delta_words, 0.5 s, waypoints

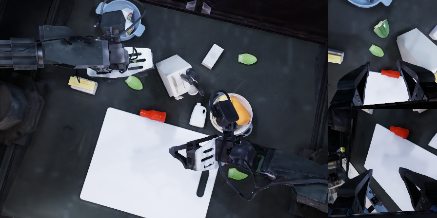R 47 653 -10, -68 72 14, 73 65 20, 55. L -85 689 187, 13 98 17, 99 -14 9, 55. Camera 804, 1 99 13, 100 -1 0

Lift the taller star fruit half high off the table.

R right 0 L right 25 down 4 away 58 tipnear 11 ccw 32 tipleft 4
